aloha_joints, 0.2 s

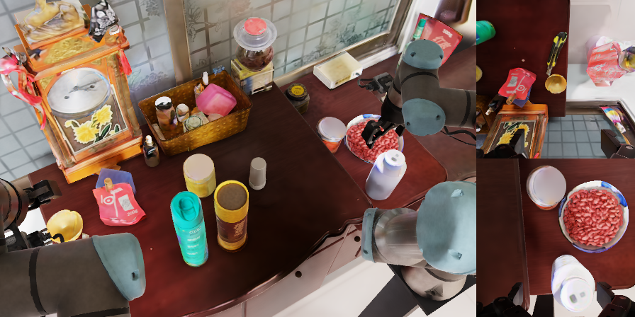R joints 53 -112 138 -116 -90 -212, 316 -418 135, 0 0 -100, -7 -100 0, 87. L joints 72 -125 112 -104 -82 -16, 381 402 427, 47 0 -88, 1 100 0, 88. Camera -98 252 1118, 47 -27 -84, -49 -87 0
[1.253, -2.186, 1.953, -1.808, -1.430, -0.274, 1.00, 0.927, -1.954, 2.411, -2.032, -1.571, -3.707, 0.99]

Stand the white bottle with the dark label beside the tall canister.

[1.253, -2.186, 1.953, -1.808, -1.430, -0.274, 1.00, 0.773, -1.992, 2.497, -2.074, -1.565, -3.674, 1.00]
